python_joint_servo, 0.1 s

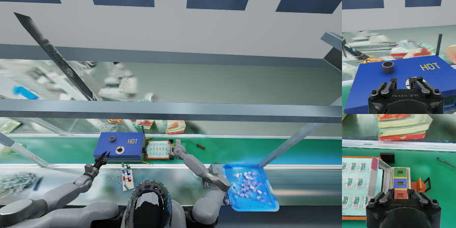R joints -26 59 -28 91 101 -40 64, 588 -135 89, 50 2 -86, 4 -100 0, 29. L joints 41 14 47 -113 -84 -28 -6, 470 441 238, 92 -15 -37, -17 -99 -1, 28. Camera -62 -48 1348, 66 -2 -75, 0 -100 3
right.servo_j([-0.446, 1.028, -0.494, 1.590, 1.758, -0.706, 1.123])
right.gripper.move(0.029)
left.servo_j([0.720, 0.237, 0.828, -1.965, -1.467, -0.489, -0.105])
left.gripper.move(0.028)

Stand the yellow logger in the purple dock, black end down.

right.gripper.move(0.055)
